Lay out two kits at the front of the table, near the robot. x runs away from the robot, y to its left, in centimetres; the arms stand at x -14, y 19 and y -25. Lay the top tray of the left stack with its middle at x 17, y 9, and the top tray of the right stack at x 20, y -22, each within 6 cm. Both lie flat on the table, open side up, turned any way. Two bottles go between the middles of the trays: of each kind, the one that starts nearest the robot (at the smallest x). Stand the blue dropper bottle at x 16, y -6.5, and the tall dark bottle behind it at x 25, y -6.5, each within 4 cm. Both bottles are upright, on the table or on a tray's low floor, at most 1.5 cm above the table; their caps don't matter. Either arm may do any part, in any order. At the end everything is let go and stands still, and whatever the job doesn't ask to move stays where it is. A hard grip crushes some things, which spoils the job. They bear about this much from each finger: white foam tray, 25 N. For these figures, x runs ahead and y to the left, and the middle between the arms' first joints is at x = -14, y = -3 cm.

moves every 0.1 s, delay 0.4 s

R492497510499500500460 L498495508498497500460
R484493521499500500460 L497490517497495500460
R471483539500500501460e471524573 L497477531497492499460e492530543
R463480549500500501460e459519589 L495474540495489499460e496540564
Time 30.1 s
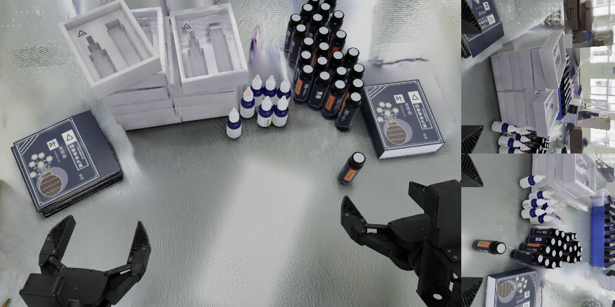C565 R560661313482558579598501521108e600647195 L451660302509524597600498491109e442637156

R459477558500499500460 L495466548495488500460
R455478557499499501468 L494465552495486499467
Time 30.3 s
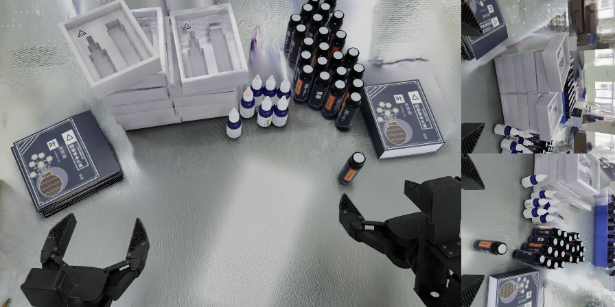C565 R558661316483560578598500521087e596650203 L449660305505528596600498495090e441640160

R456481557499499501482 L494464556496486498479e541524614
R454484556499499500493e482480563 L495469557495486498491e523504611
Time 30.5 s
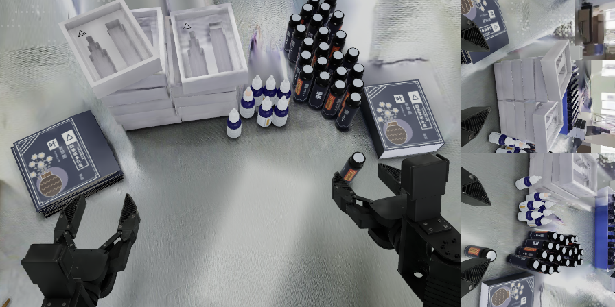C565 R552659324485562577598499520062e588654218 L447657312497534594600497504064e442648172

R455487556498499500500e489474559 L492475558494486499500
R457490554498499499500 L489479558493486499500
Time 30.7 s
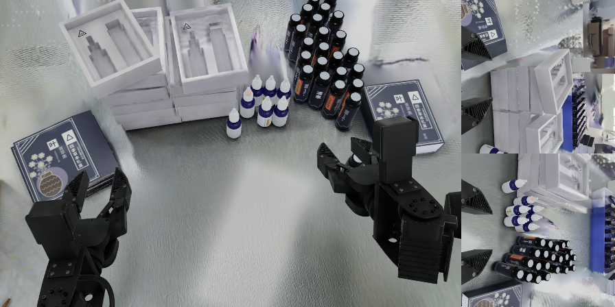C565 R543655335485563577598500519037e580654234 L445653321487540591599498515039e447655191

R459492554498500499500 L491485555494487498500
R456493553 L493489552494488499500
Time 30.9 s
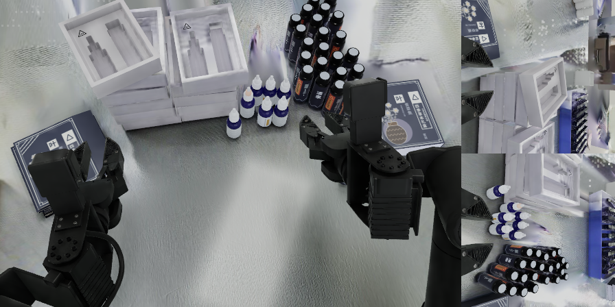C565 R534653346485563576598501519031e575651247 L444648331479544587597497525031e451658213

R462495546498499499500e493463541 L497494542494491499500
R468497538e496464535 L497495536496492499500
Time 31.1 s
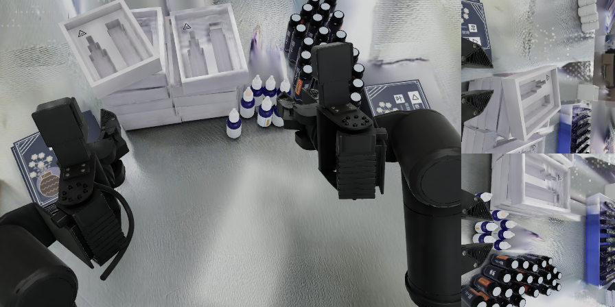C565 R526652357485565575598500519031e572645257 L441645342470549582594498535031e452654230

R482499529 L497498525497494499500
R487499519499500499500 L499498517498497500500
